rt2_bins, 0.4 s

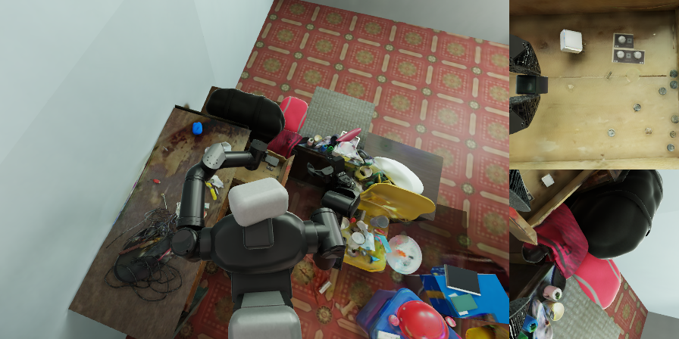R 381 -332 122, 78 23 -58, 29 -96 1, 92. L 456 1 -95, 6 12 -99, -89 45 0, 21. Camera 4 3 1162, 31 -1 -95, -7 -100 -1

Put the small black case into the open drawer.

0 128 128 128 128 128 128 0 129 132 102 128 128 128 255
